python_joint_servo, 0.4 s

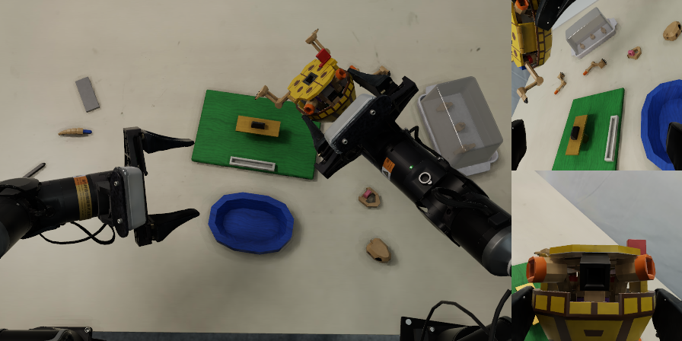R joints 24 75 -32 -29 -21 4, 331 -105 228, 77 53 -36, 63 -70 32, 84. L joints 0 82 -25 90 -63 -3, 233 100 177, 29 -89 -37, -82 -3 -57, 98. Camera 7 -7 865, 33 1 -94, 0 -100 -1
right.servo_j([0.428, 1.306, -0.559, -0.515, -0.360, 0.068])
right.gripper.move(0.084)
left.servo_j([-0.002, 1.432, -0.440, 1.564, -1.093, -0.055])
left.gripper.move(0.098)

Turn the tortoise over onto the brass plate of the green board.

right.servo_j([0.433, 1.370, -0.685, -0.386, -0.115, 0.340])
right.gripper.move(0.074)
left.gripper.move(0.100)
